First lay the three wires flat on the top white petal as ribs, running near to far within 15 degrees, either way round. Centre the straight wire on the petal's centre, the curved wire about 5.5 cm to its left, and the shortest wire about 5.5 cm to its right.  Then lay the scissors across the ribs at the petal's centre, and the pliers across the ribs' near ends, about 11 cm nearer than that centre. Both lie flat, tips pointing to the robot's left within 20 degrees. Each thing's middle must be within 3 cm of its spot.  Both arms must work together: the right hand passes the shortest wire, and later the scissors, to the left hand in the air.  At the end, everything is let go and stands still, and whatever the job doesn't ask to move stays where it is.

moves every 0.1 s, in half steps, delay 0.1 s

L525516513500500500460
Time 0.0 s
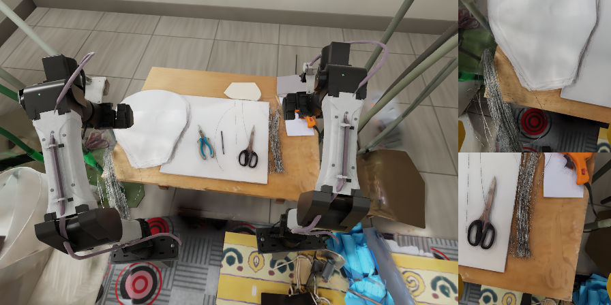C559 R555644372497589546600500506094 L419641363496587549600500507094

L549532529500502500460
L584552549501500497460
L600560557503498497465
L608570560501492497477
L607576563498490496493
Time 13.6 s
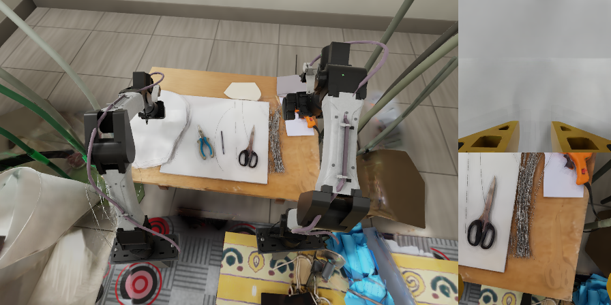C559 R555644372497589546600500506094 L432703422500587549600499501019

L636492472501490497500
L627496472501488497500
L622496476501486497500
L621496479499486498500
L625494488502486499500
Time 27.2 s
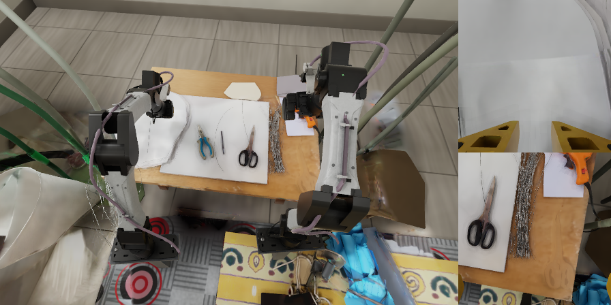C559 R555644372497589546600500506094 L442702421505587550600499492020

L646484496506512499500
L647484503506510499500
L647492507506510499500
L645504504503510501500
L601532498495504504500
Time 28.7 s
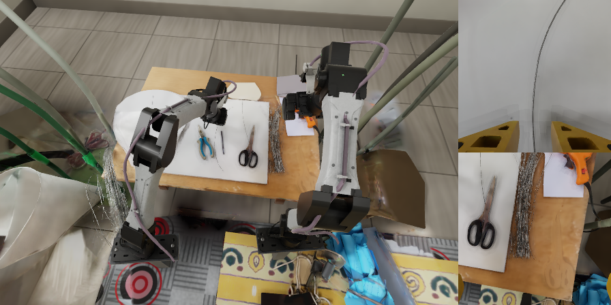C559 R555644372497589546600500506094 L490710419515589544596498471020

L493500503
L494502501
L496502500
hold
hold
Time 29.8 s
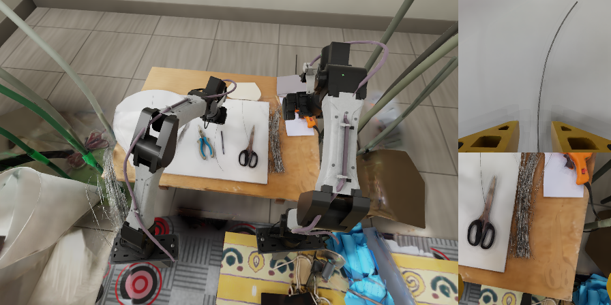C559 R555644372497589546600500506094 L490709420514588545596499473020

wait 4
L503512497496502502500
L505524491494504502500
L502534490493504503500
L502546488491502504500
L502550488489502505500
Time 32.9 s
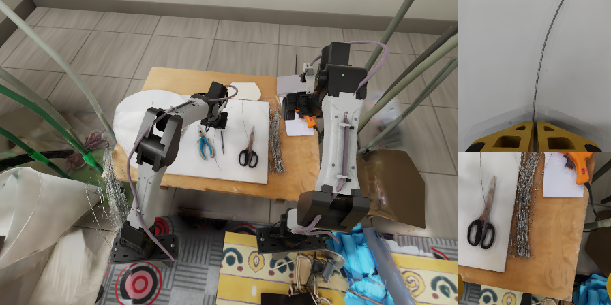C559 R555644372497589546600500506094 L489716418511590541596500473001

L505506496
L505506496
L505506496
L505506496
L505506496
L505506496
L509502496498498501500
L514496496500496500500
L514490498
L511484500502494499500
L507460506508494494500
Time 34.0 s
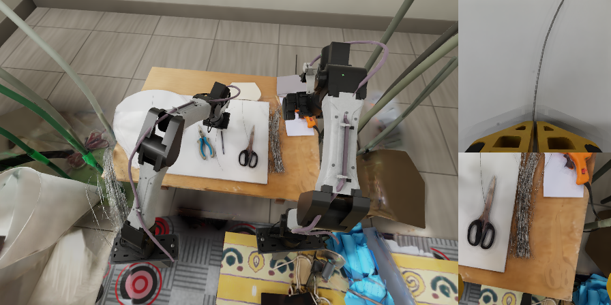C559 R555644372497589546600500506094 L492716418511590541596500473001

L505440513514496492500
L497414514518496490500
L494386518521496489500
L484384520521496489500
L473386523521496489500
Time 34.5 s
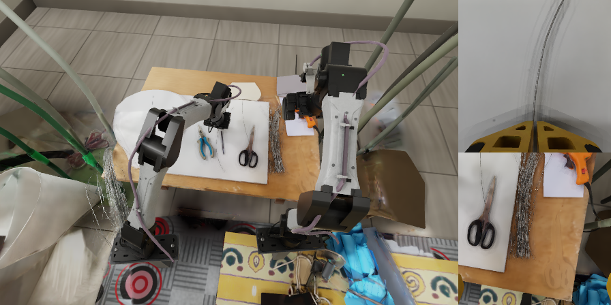C559 R555644372497589546600500506094 L492714418512590542596500473001

L473406518518496490500
L476426515515496494500
L479434513513498495500
L482434514513498495500
L482434514515498494500
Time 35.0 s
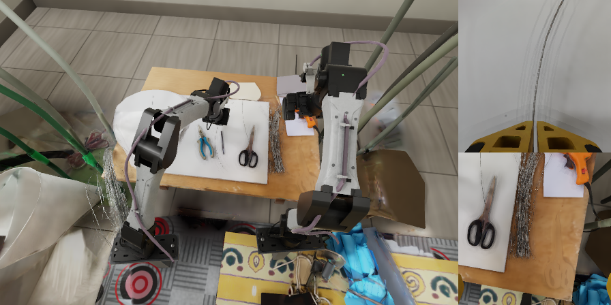C559 R555644372497589546600500506094 L492709418513588545596499473001

L482434514515496494500
L487436514512498493500
L495446513512498493500
L501468508507500495500
L503488503
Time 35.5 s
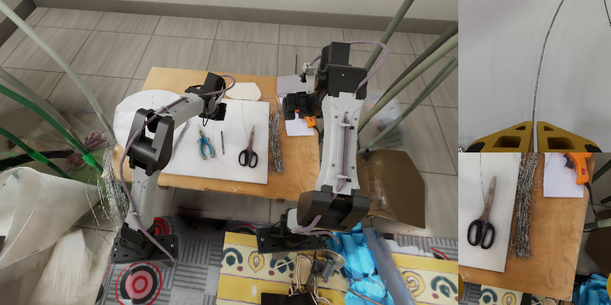C559 R555644372497589546600500506094 L489702420514586550597498475001

hold
hold
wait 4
R480526504505504502500 L467502505501498502500
R461554510512508503500 L435502510499496503500
R433592507518514507500 L383502517499494503500
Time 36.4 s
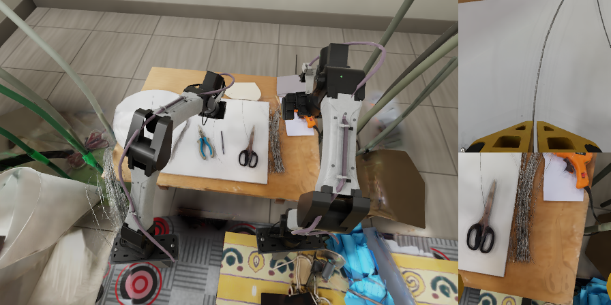C559 R554646374497587548600500506094 L488701421515585550597498475001

R419610504522522510500 L352496520500492504500
R416622501523528512500 L342488522502494504500
R421630503521532513500 L348486521503496503500
R426632505523536512500 L353490517502500504500
R431632507522538510500 L355494516502500504500
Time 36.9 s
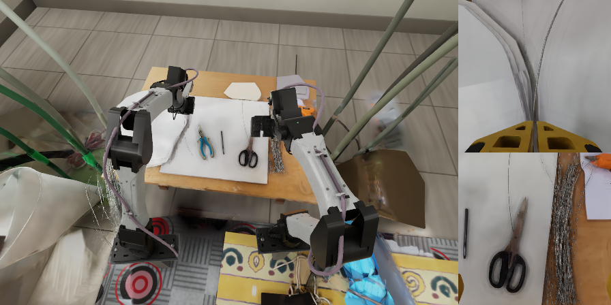C559 R533670378493576565600506503094 L455701426508586550599499485001

R438628507522540510500 L355494516500500504500
R443632509520540507500 L354492519500500504500
R466626501511536500500 L356490529502500504500
R487612495504532494500 L355504533501502502500
R508574494499524492500 L358526528496502502500
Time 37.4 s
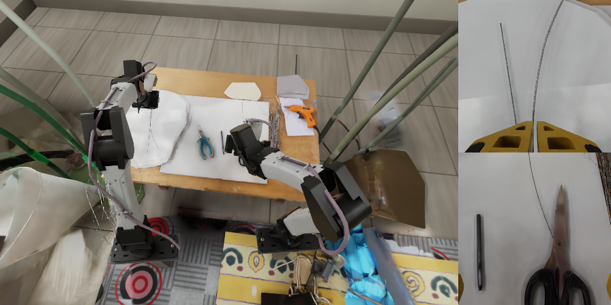C559 R515697381498565576599514491094 L421696430503586551600502491001

R517550493496518491500 L361536526494502502500
R516524496499512492500 L410558519489504500500
R509512496502508495500 L455578511488506497500
R507504497503504497500 L493580503487506495500
R507504497 L512572502489506494500
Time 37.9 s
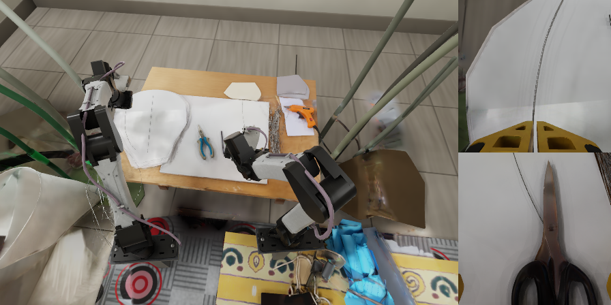C559 R516705381506567574598510483094 L397703432500588547600503495001

R507506495 L512550502491504495500
R507504495 L510538502494504496500
R505504496 L509534505495504498500
R504502498 L509532505495502498500
L509530505
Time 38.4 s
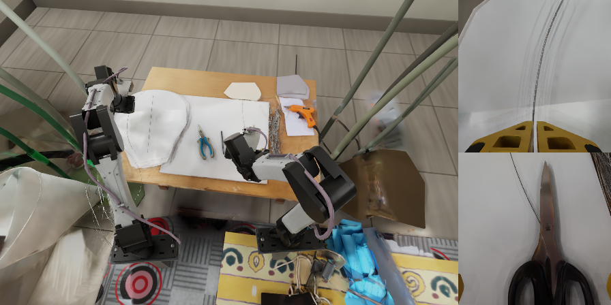C559 R517705380507566575598509483094 L398709432502590544600501493001

L509528505
L509526505
L509526505
L508522503
L507512501
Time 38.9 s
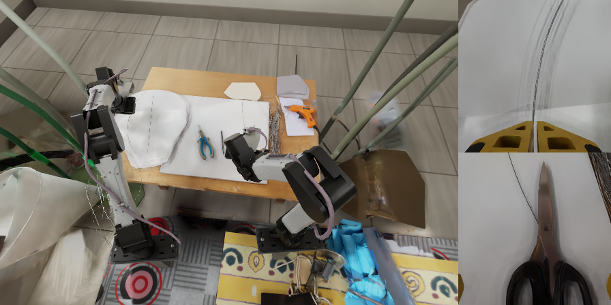C559 R517705380508566575598509482094 L397711432503590542600500493001

L508502503
L506496504
L505498502
hold
hold
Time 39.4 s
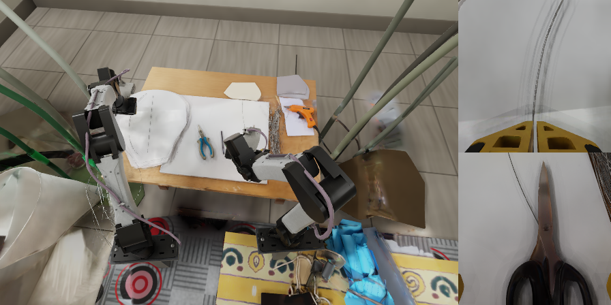C559 R517705380508566575598509482094 L398712432503591542600500493001

hold
R499520498494500496500 L500500500499500498522
R501538497488500492500 L500500500499500498522
R504546494485500489500 L500494500502500499514
R504540494487500490500 L498490501
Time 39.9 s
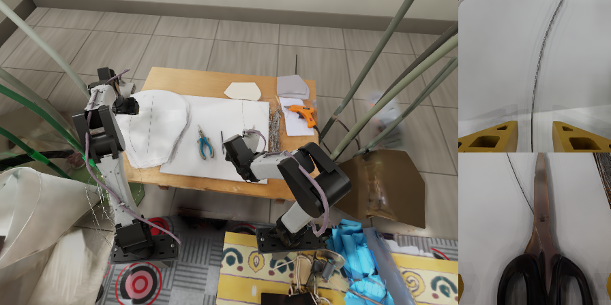C559 R518710379510569571598504482094 L399712432504591542600500492021

R501526497491500493500 L497472503505500502500
R500518500494500496500 L496454506510500502500
R497506503 L497442508512500503500
R496498506 L495432509513500505500
R495498504 L495432509513500505500
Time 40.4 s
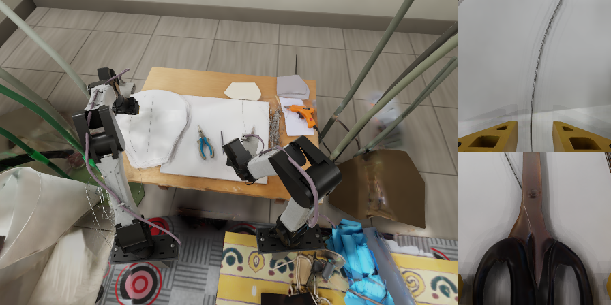C559 R519716378513573567598499482094 L399712432504591542600499492021

R495498504 L495432509513500505500
R495498504 L494436507513500505500
R495498504 L496440506512500503500
R495498504 L496444506510500504500
R496498506 L496446506510500504500
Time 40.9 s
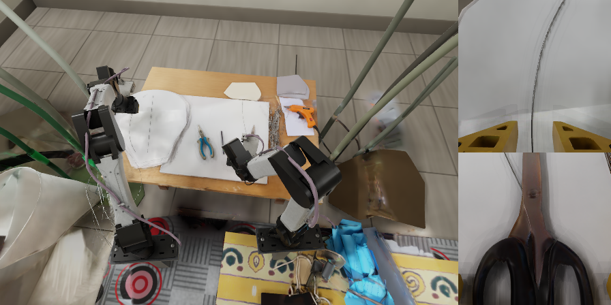C559 R519716378513573567598499481094 L399710433504590543600500492021

R497498503 L495454504510500502500
L496472502505500502500
L497492499
L497508499
L499510498
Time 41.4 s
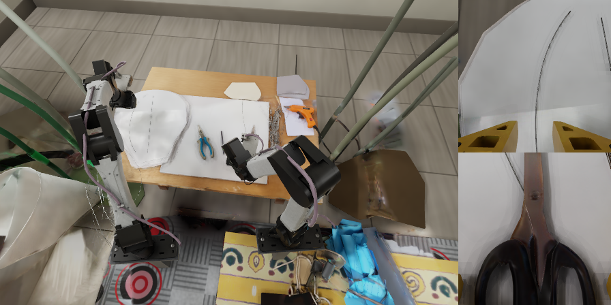C559 R518716378514573567598499481094 L398702434502588548600502492021

L499510498
L499510498
L499510498
L499510498
L499510498
L499510498
L499508498
L499508498
L499508498
L499508498
L499508498
L499508498
L499508498
L499508498
R501500502500500500460 L499508498
R501500502500500500460 L499508498
R500500500500500500460 L499508498
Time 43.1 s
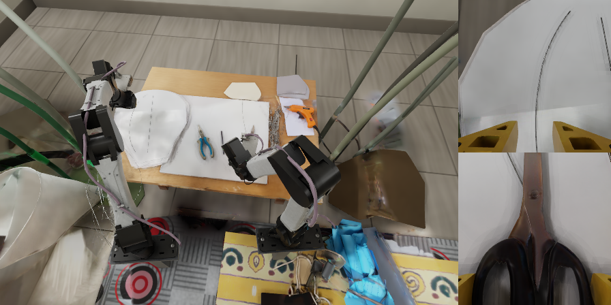C559 R518716378513573567598499482072 L398702434502588548600502492021

R502500499500500500460 L499506498
R502500499500500500460 L499506498
R502500499500500500460 L500504500
R499484503505500502490
R494468507509502507490
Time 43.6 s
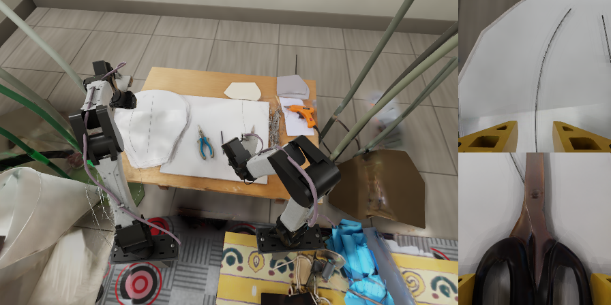C559 R518716378512573567598499482071 L398703434502588548600502492021

R467446490514502513490
R441426473519502520490
R406436447518504521490
R395454432513510521490
R429492445507514510490
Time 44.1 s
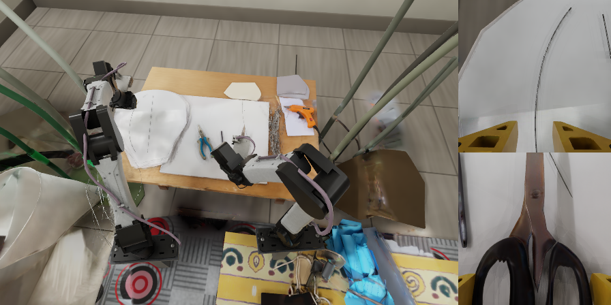C559 R507709370506572569599503489071 L398703434502588547600502492021

R468520470503520503490
R502532488502520495490
R509528496501514493490
R505514502505510496490
R503508503505508496490
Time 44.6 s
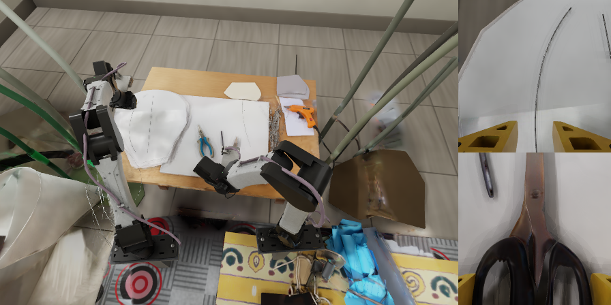C559 R501714363510575566599500484071 L398703434502588547600502492021

R502504504505506496490
R502500504506504498490
R502496504506504499490
R502496504506504499490
R502496504506504499490
R502496504506504498490
R502496504506504498490
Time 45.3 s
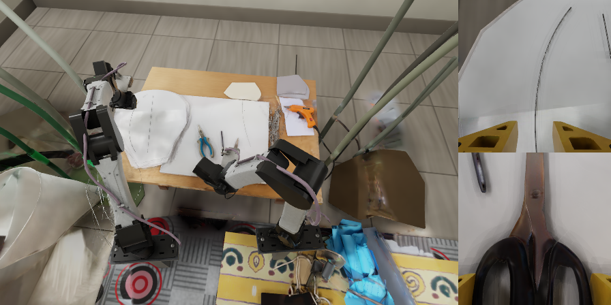C559 R501715363512575565599499483071 L398703434502588547600502492021

R502498504506504499490
R499496503
hold
hold
hold
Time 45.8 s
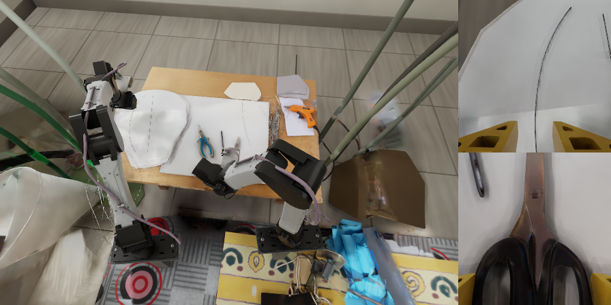C559 R502715363514573567598499481071 L398703434502588547600502492021

hold
R498500501500500500523
R498500501498498501523
R500500500498498501519
hold
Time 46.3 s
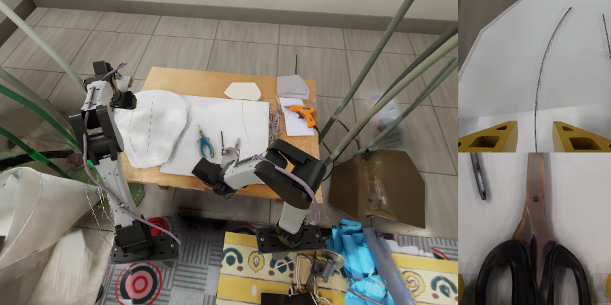C559 R501715364514572567598499481093 L398703434502588547600502492021

R491470504505500511500
R482438510512500523500
R482440510511500521500
R490458507508498514500
R498486501
R502492499
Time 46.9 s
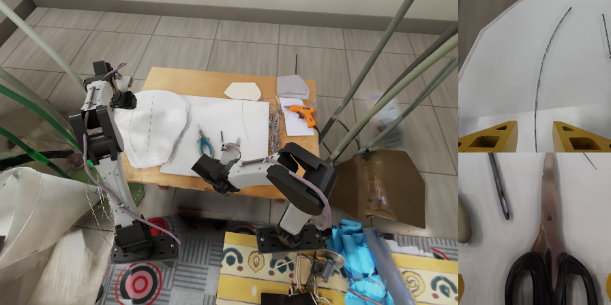C559 R499708365508570571598508481093 L398703434502588547600502492021

R502492499
R501492497
R501494497
hold
R503504497
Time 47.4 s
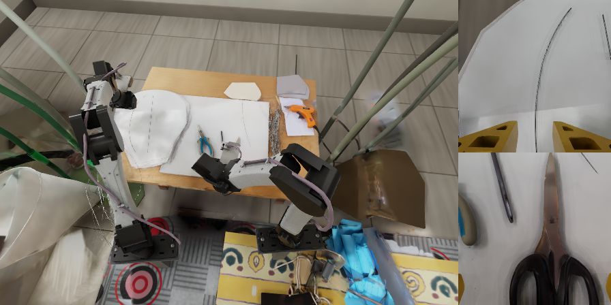C559 R499706365507569572598510481093 L398703434502588547600502492021

R503506497
R503506497
R503506497
R503506497
R503504497
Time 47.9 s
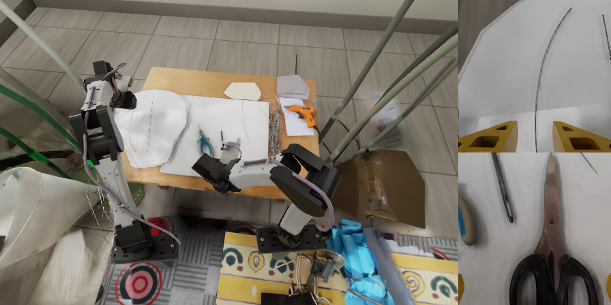C559 R499706365507569572598510481093 L398703434502588547600502492021

R502504499
hold
hold
hold
hold
R501472513504498509460
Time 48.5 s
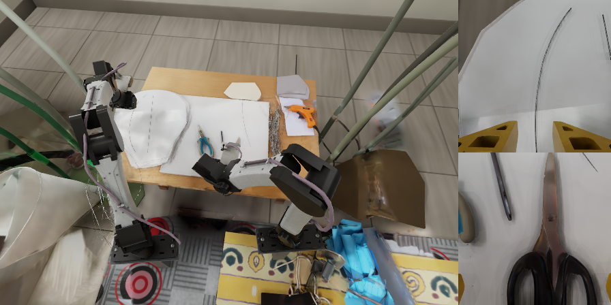C559 R499707365507570572598509482093 L398703434502588547600502492021

R501446528509496516460
R519448575504484509460
R540470614496474495466
R556498632484460478478
R543504636480448474494
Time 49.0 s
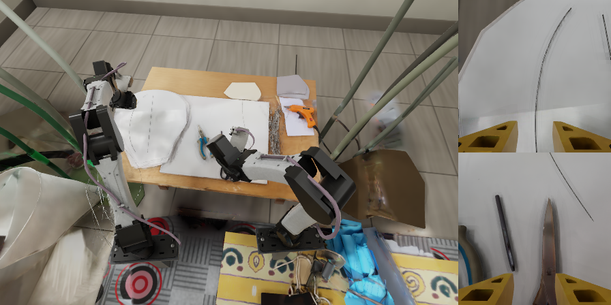C559 R506699379501567574597517483023 L398703434502588547600502492021

R528504642481440476500
R522506645482438479500
R511530606480446484500
R500554567477456488500
R488558527479468492500
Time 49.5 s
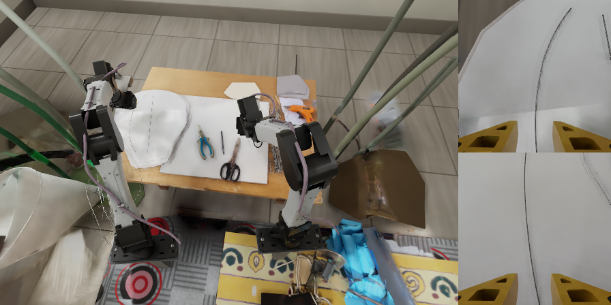C559 R518702406495577564600502505020 L398703434502588547600502492021

R484548513483478496500
R485522511494488501500
R489506515499494503500
R491502515
R492502517
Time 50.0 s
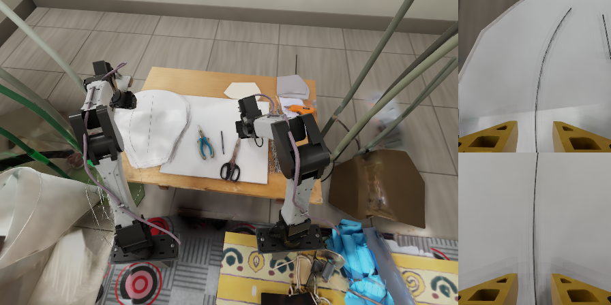C559 R517710406492582556599499516020 L398703434502588547600502492021

R494502516
R493502514
R495500513
R495498509
R498498505
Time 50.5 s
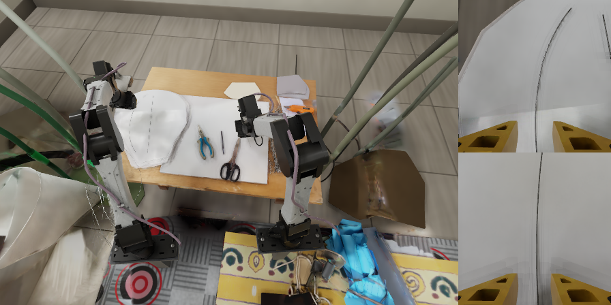C559 R516710407490582556599500517020 L398703434502588547600502492021

hold
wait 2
R503516497495498498500
R506530493492494497500
R507538491490494496500
R505538487490496496500
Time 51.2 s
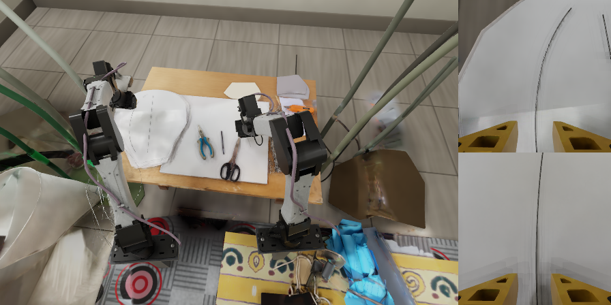C559 R517712408490583554598500518020 L398703434502588547600502492021

R503532488490498498500
R502530488492498497500
R502520490495498498500
R502516490
R502516490
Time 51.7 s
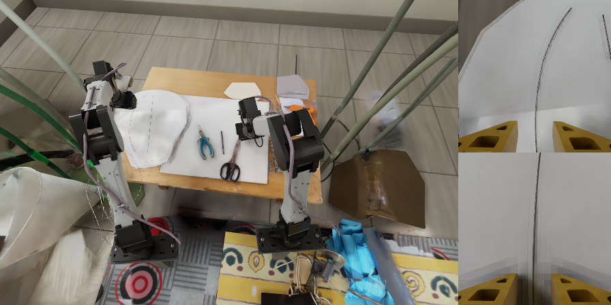C559 R517716407490585551598500519020 L398703434502588547600502492021

R502516490
R502516488
R502516488
R502516488
R502516488
R502514488495500498480
R502512488495500498480
R503512488495500498500
R504512490495500498500
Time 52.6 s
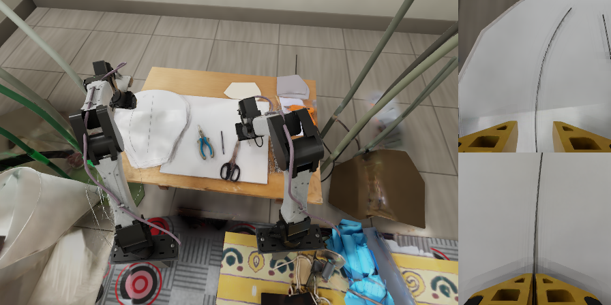C559 R517716407490585552598500519001 L398703434502588547600502492021

R503512488495500498500
R503512488495502498500
R504512490495502498500
R504512490
R504512490
R504512490
R503502492500502500500
R502490495503502501500
R501468497510502502500
R501444502516502506500
R494418507523502508500
R486394513528502510500
R474396515527502508500
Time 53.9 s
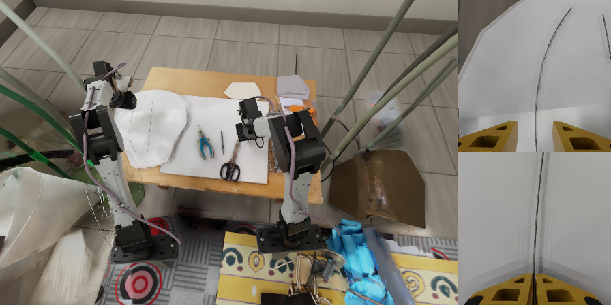C559 R517714406489584553598500519001 L398703434502588547600502492021

R470416511521502508500
R473438507516502506500
R482444510515504505500
R490444513515506505500
R493444514515506505500
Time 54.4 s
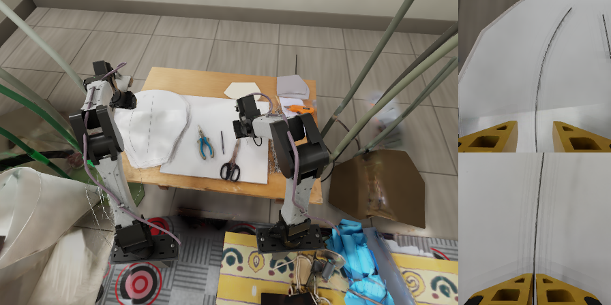C559 R514709407487581557598501521001 L398703434502588547600502492021

R493444514515506505500
R493444514515504505500
R495448513513504505500
R497460512510502504500
R497478508505502502500
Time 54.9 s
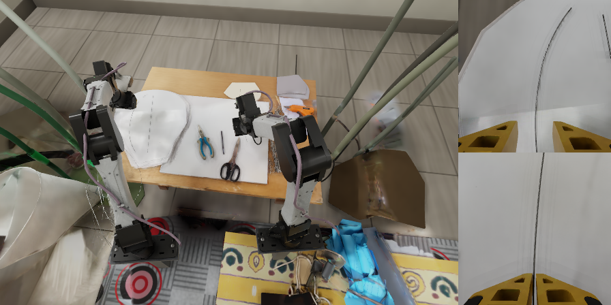C559 R513704407486578561598502520001 L398703434502588547600502492021

R497492503
hold
hold
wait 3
R488500498499484498500 L530494483502506499500
R475496498499468498500 L559488466502512499500
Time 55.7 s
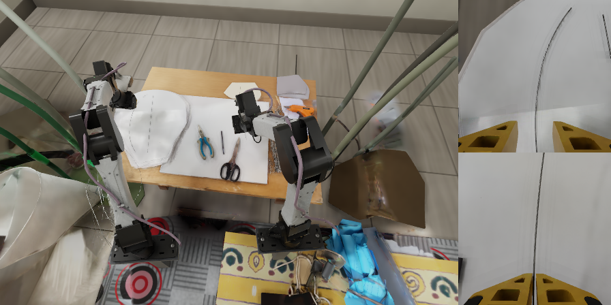C559 R513702408487577562598502519001 L398703434502588548600502492021

R456494493498446494500 L597476441503536497500
R441492490498426494500 L623444437511560495500
R433494490495414493500 L622426444518580492500
R429498487495408493500 L611430450522590491500
R427508487495406493500 L602446448519596490500
